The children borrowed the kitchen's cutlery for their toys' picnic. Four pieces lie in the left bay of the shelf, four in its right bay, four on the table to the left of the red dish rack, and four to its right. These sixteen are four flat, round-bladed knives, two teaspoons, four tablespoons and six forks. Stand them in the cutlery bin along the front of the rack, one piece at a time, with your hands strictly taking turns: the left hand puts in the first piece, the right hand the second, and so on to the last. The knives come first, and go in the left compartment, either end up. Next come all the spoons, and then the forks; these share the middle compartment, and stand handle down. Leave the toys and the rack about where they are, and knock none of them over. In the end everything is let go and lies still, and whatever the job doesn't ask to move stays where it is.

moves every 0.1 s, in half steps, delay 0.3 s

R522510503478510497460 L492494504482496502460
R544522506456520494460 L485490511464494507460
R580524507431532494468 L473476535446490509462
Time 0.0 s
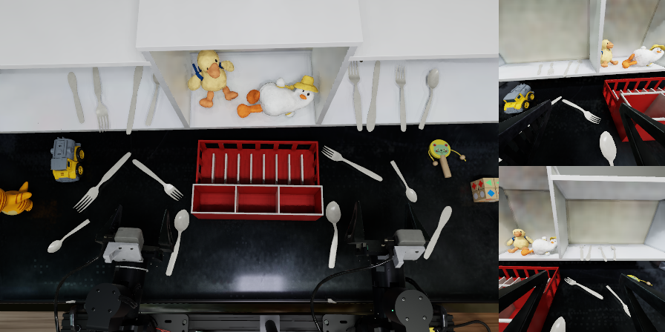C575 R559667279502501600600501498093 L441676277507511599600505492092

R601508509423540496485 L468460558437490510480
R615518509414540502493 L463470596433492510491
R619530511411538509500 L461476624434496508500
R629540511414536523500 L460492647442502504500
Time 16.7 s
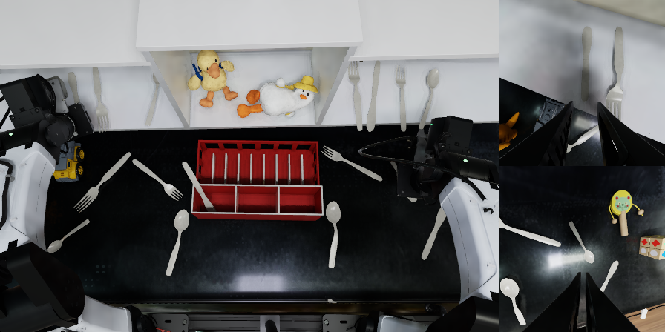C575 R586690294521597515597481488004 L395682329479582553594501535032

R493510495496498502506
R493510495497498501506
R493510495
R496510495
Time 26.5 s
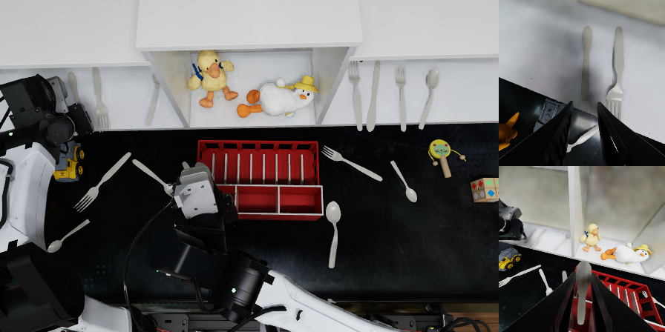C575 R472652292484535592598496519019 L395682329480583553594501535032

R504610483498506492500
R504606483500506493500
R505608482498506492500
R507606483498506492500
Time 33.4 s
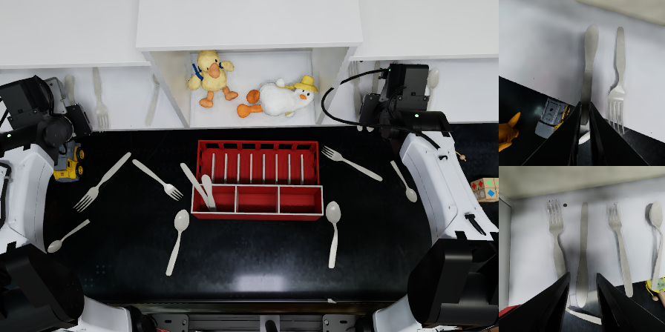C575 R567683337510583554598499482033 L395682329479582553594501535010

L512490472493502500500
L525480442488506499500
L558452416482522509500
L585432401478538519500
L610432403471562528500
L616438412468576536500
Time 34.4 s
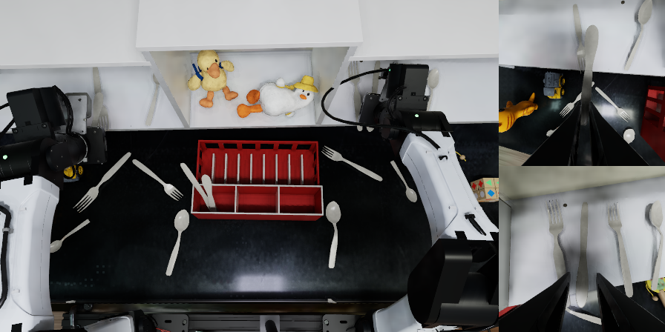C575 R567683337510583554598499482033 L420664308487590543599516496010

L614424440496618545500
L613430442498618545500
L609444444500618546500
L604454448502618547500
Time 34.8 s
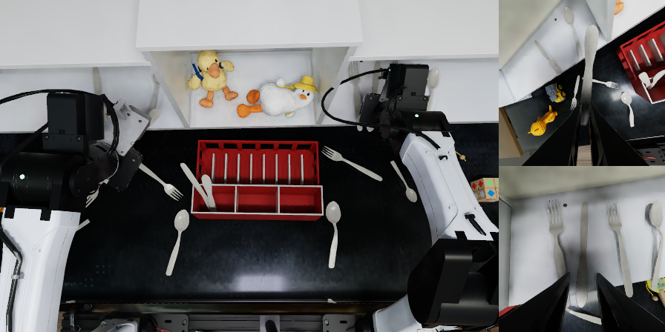C575 R567683337510583554598499482033 L442649298494590544575533442010

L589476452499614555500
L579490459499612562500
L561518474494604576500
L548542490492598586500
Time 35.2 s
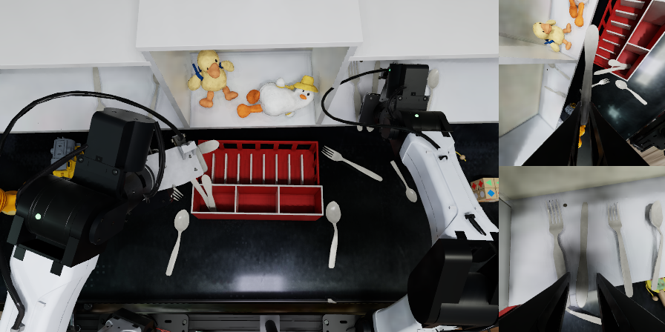C575 R567683337510583554598499482033 L462638288505588547519545413010

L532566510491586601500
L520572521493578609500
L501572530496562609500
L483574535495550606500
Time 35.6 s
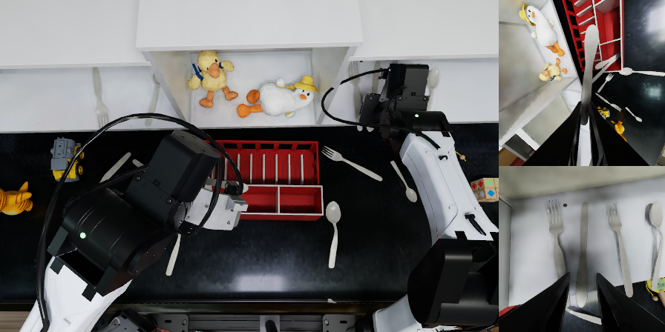C575 R567683337510583554598499482033 L474640284499589546458541419010

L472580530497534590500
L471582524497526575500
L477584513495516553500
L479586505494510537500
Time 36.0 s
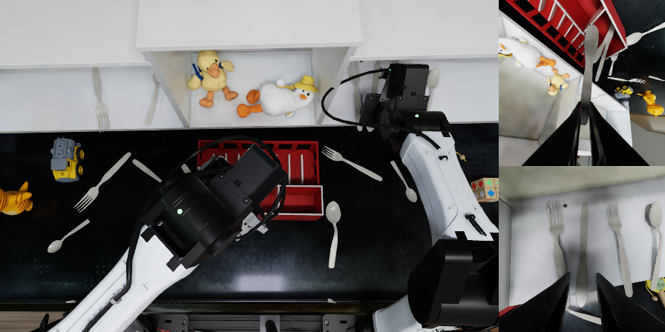C575 R567683337510583554598499482034 L476649288473582550424514436010

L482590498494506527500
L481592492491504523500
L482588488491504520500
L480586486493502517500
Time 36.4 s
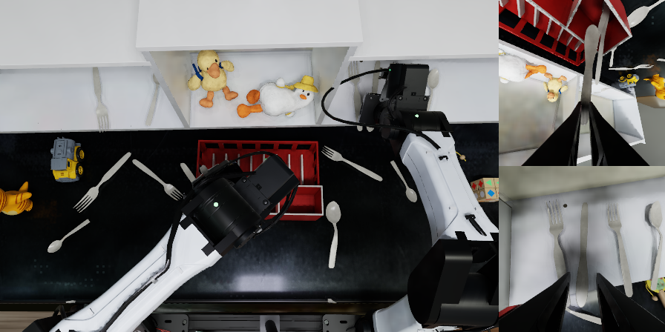C575 R567683337510583554598499482034 L476660290464577553420504441010

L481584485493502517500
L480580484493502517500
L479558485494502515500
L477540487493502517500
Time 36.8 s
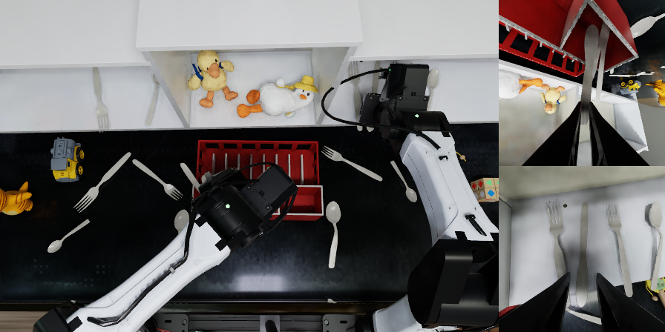C575 R567683337510583554598499482034 L476672290463577553419502441010

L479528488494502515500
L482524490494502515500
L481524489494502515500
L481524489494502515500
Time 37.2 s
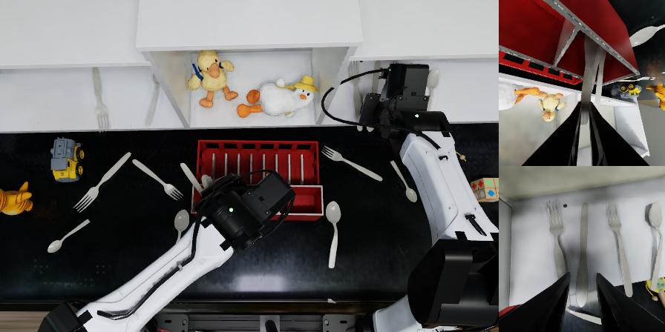C575 R567683337510583554598499482034 L475676290463577553419502441010

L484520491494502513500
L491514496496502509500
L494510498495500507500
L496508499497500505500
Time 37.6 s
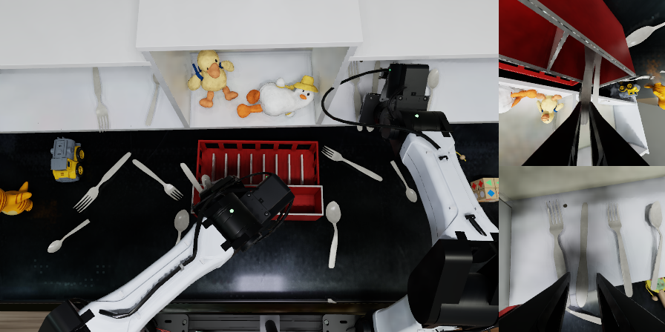C575 R567683337510583554598499482034 L474678289461576552419498441010

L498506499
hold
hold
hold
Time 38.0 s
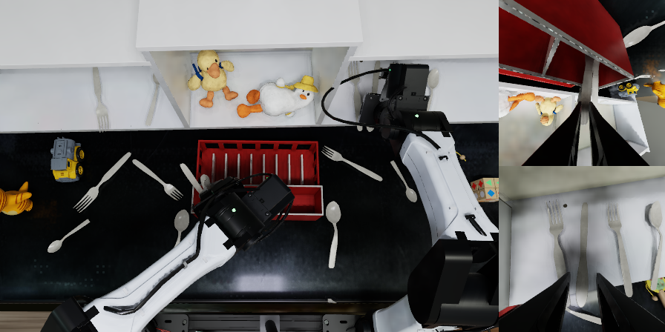C575 R567683337510583554598499482034 L473679289459576552419496442010

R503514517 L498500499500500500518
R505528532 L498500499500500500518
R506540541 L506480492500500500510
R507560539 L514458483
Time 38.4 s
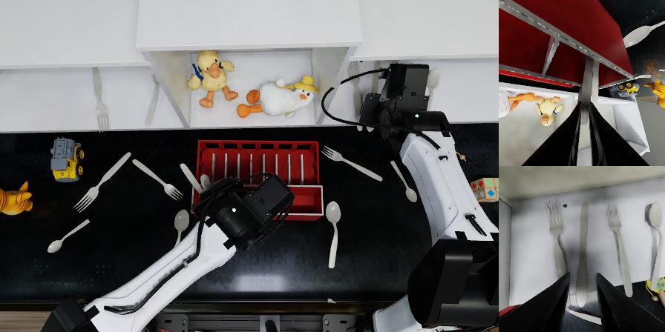C575 R567682337510583555598500482034 L473679289459575552419496442017

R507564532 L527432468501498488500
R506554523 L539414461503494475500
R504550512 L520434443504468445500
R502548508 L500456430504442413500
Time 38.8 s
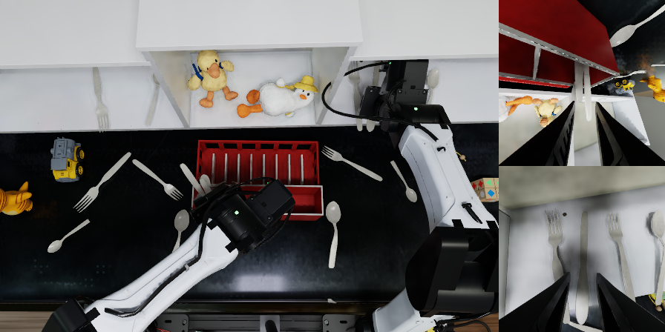C575 R568684343511582556598500481034 L473675284456575549418488444027

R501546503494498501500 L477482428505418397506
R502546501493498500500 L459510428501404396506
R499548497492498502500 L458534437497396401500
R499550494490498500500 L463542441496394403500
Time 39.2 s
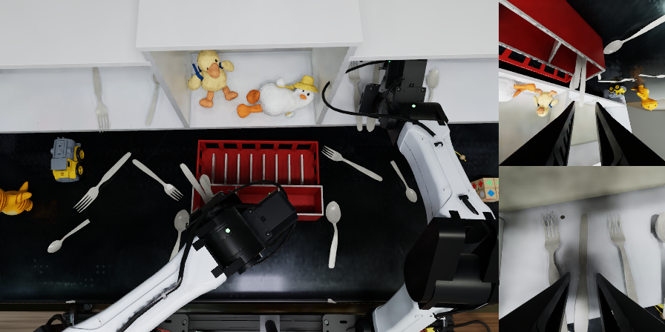C575 R568685345511581558598500481034 L472667275469584544430511430030

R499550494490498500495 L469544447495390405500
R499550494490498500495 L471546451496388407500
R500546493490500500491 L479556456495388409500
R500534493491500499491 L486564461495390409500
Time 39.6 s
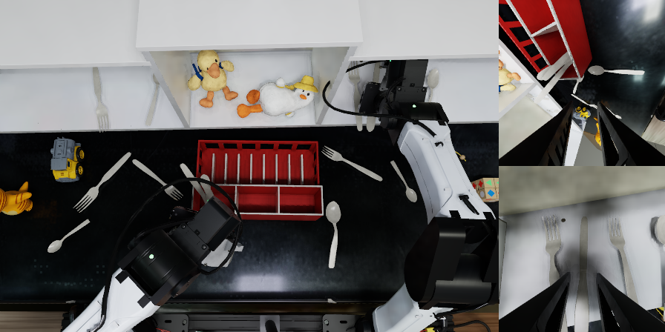C575 R568685346511580559598501481032 L461674267487593535485534407032

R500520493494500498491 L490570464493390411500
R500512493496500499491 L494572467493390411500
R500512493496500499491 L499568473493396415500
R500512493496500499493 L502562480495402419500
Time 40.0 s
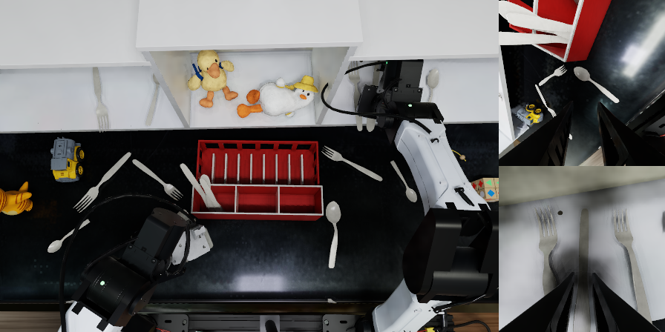C575 R568689346510582556598501481019 L453686261505593535551528419032

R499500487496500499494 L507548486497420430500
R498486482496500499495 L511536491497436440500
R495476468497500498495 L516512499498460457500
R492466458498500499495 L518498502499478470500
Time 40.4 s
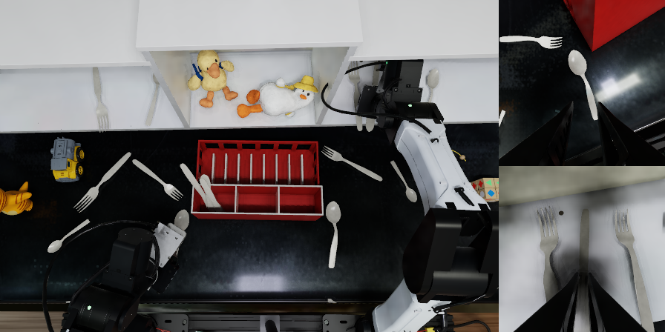C575 R568689346510582557598501482011 L449700257516590541590503457032

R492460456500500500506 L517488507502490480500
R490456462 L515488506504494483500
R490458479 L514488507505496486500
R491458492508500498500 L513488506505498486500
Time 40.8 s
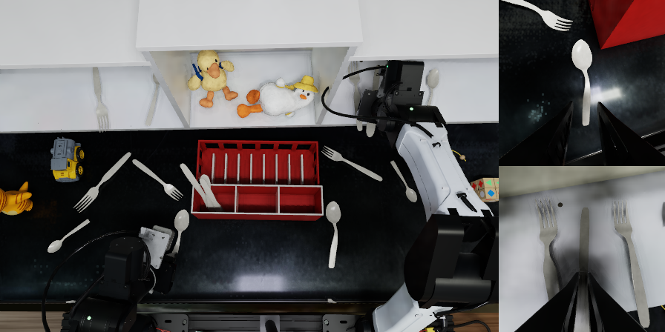C575 R568689340510584553598500482011 L449702256521588543596491472032

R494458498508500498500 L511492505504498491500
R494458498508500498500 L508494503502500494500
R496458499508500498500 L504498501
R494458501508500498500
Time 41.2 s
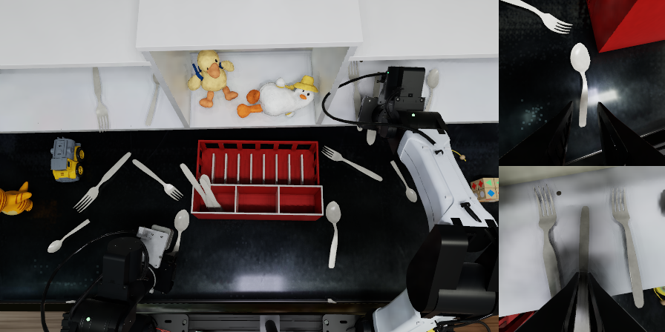C575 R568689337510585552598500482011 L451701256524586545596487474032

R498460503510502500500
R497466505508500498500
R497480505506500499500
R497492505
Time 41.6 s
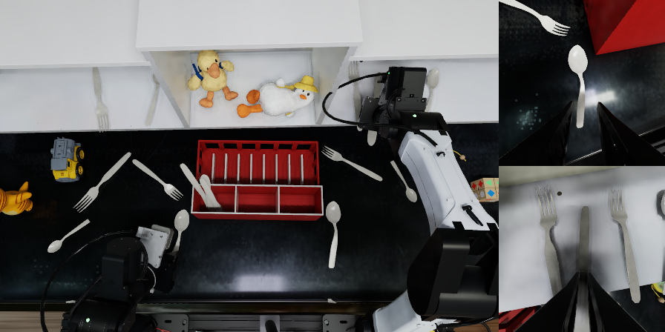C575 R568686337510584553598500481011 L451701256526586545595485474032

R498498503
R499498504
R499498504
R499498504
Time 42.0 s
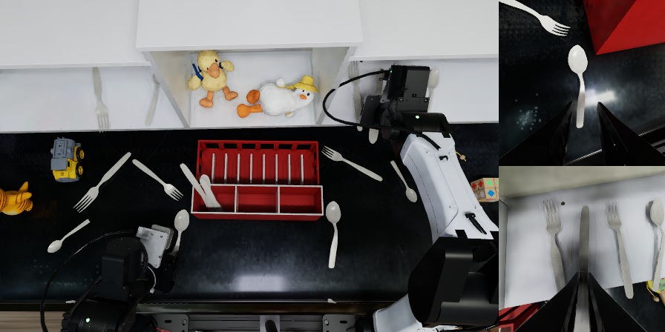C575 R568684337510583554598500482011 L451701256526586545595485474032

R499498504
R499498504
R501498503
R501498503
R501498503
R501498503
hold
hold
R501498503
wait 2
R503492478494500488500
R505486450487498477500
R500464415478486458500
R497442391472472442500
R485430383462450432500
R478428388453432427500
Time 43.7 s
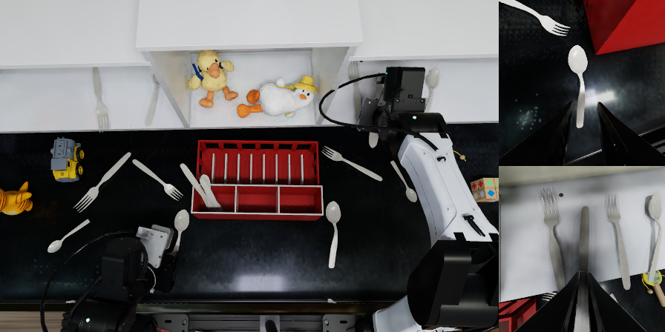C575 R567682331516586549598491483011 L451701256526586545595485474032

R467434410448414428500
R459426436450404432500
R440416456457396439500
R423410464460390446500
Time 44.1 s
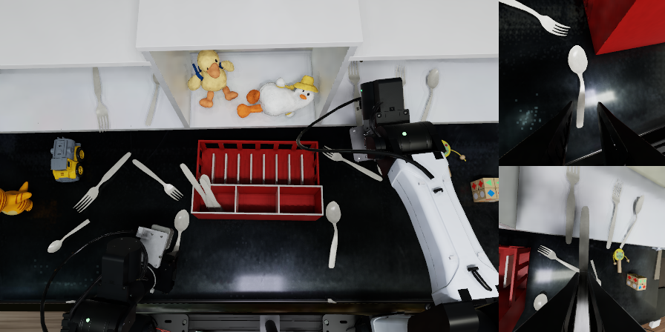C575 R560671311531589534589460521011 L451701256526586545595485474032

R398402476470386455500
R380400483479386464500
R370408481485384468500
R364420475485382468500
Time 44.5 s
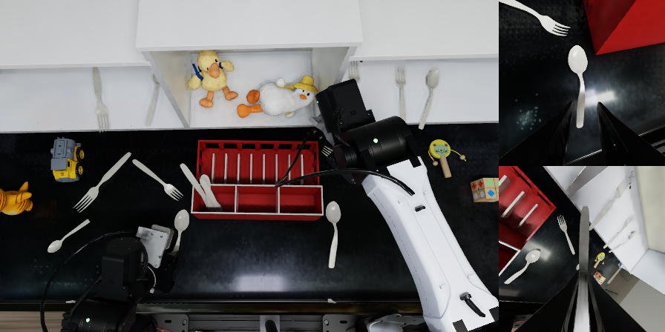C575 R546656303535587535550451571011 L451701256526586545595485474032

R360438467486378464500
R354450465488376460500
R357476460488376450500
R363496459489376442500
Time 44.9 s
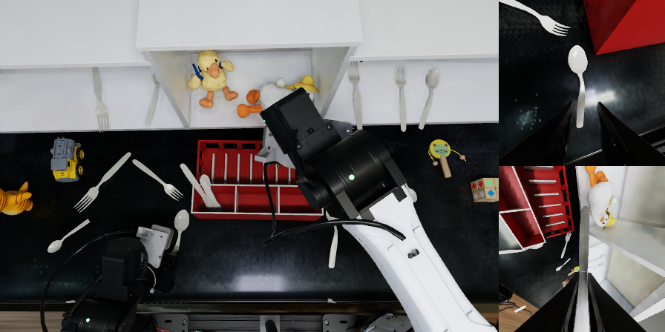C575 R522637299518583552494448585011 L451701256526586545595485474032

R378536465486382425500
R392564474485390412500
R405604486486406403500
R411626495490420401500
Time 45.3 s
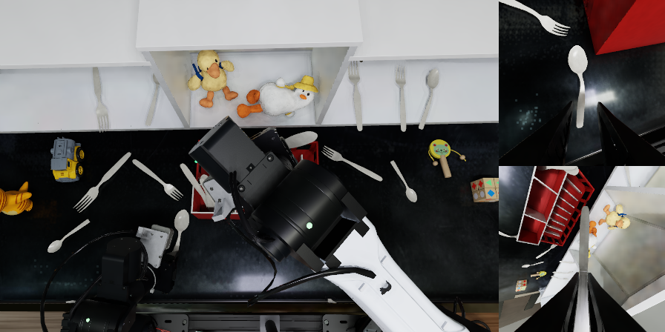C575 R498631291501582558434457562011 L451701256526586545595485474032

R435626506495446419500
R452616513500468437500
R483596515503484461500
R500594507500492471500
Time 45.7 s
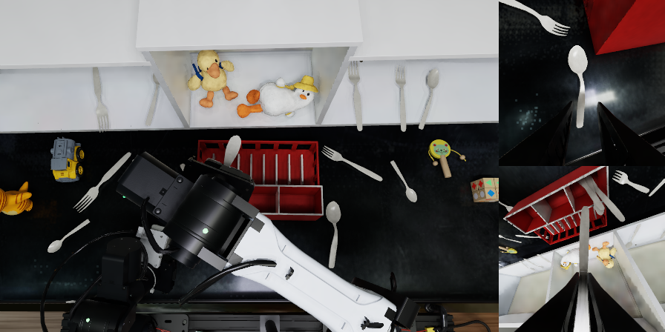C575 R482648288512583555404496527011 L451701256526586545595485474032

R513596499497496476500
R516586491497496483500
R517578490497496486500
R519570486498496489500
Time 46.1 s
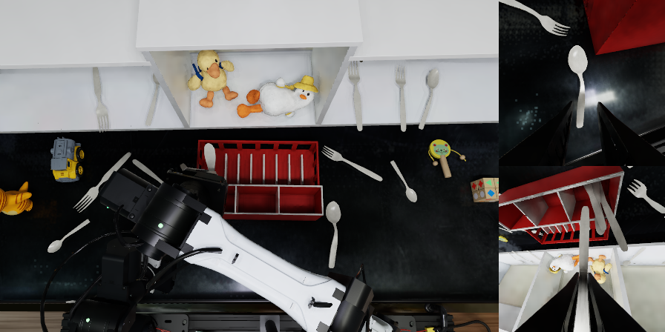C575 R477662291518580557403507522011 L451701256526586545595485474032

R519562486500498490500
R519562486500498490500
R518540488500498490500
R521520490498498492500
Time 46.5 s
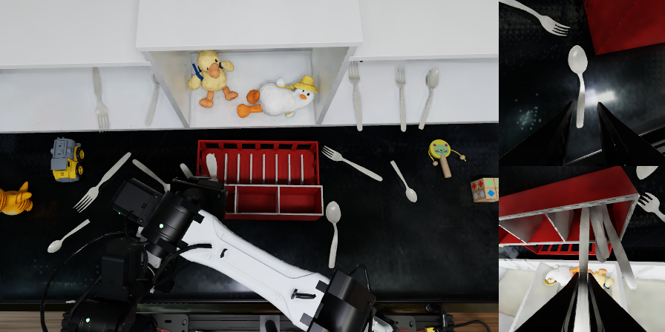C575 R477675290519580557403509521011 L451701256526586545595485474032

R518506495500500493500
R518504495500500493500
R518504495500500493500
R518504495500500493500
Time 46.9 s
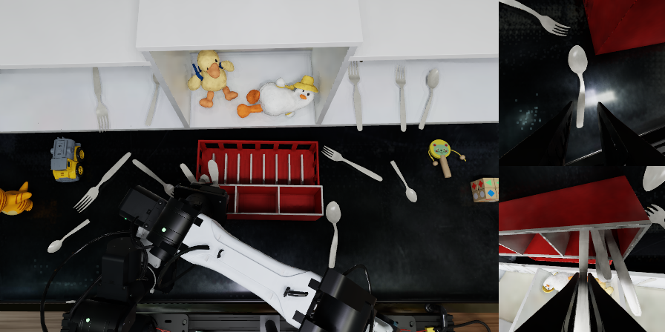C575 R477680289520580557403510520011 L451701256526586545595485474032

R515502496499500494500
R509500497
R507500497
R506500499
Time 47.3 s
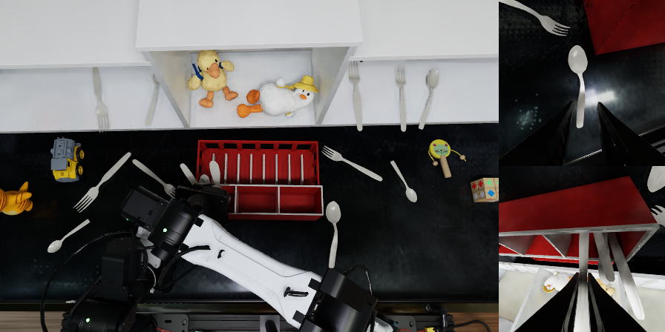C575 R478680289521579557403511520011 L451701256526586545595485474032

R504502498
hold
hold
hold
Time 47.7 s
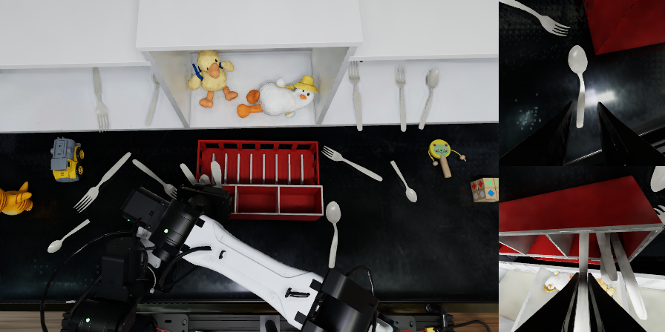C575 R479680288522579557403512520011 L451701256526586545595485474032

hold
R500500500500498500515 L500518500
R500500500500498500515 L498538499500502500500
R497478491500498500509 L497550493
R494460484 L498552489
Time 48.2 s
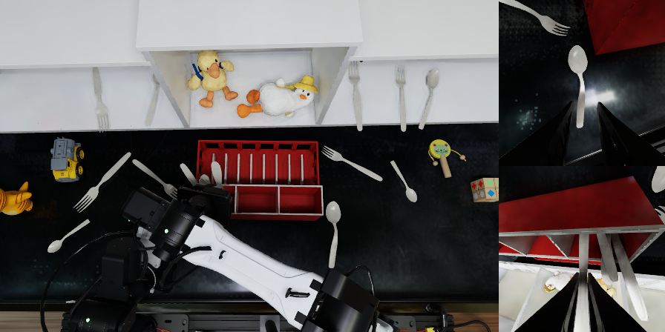C575 R479680288522579557403512520017 L451701257526585546595485473032

R486440478 L500542490
R475426480503502509500 L500534493
R505428465494510513500 L500524493
R536436452481518516500 L499518494
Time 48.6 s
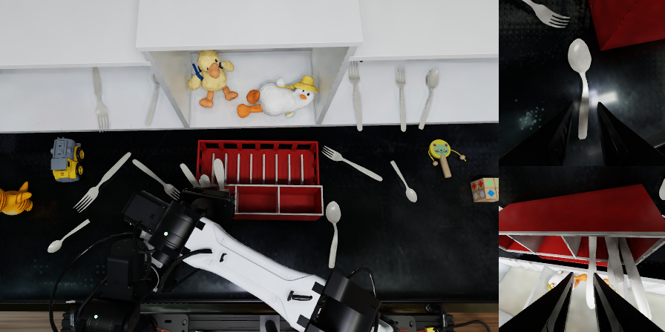C575 R481677285525579555403517518025 L451709257525585546595486473032

R583468467470548526518 L501512496
R613492490465576537518 L501512491
R640530519467602538509 L502510489494502498495
R646556527468614536500 L502510489494502498495
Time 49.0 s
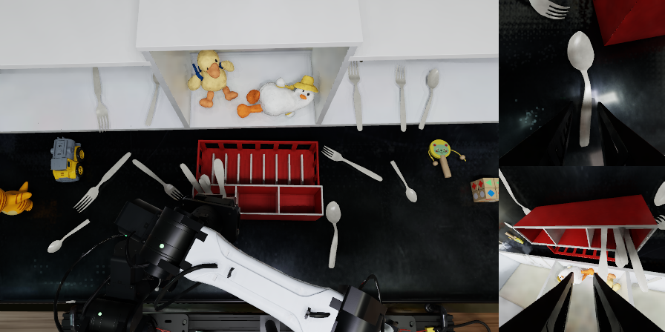C575 R488666278527583548404518523034 L451711257525585547595487473032

R638570525475618536500 L502510489494502498491
R634570524481620538500 L502510489495502497491
R631566525492622540500 L504508491495502497491
R629564523496622541500 L504508491495502497491
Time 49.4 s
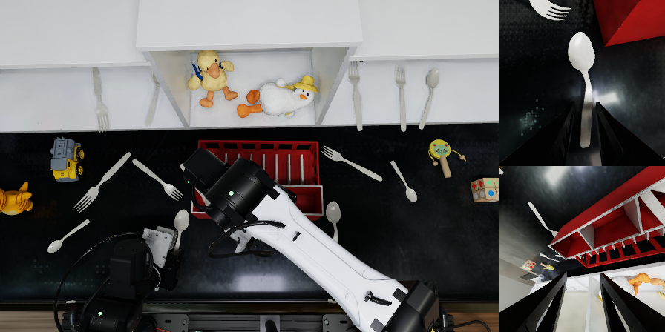C575 R515670284533593518429512570043 L450711257525585547595487472025

R628568518499620540500 L504508491495502497492
R627570512502618543500 L504506491497502498493
R628572508507616543500 L505492493496502499495
R628570505513616545500 L503476495496500499495
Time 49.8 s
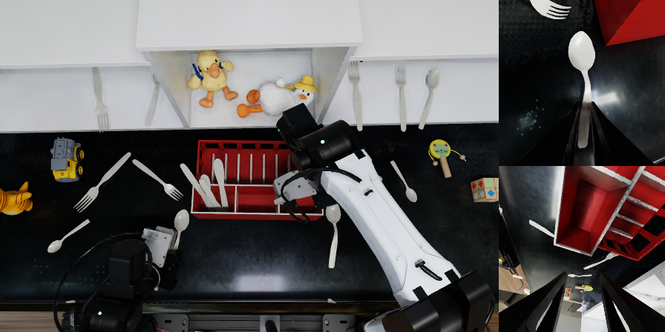C575 R542680290522598500485504599043 L450711257526585547595486472015

R627566502519612547500 L502456501498500499506
R626564499526610547500 L503438509
R616556497530600545500 L502428521510498500500
R605548495534590543500 L503422531517498500500
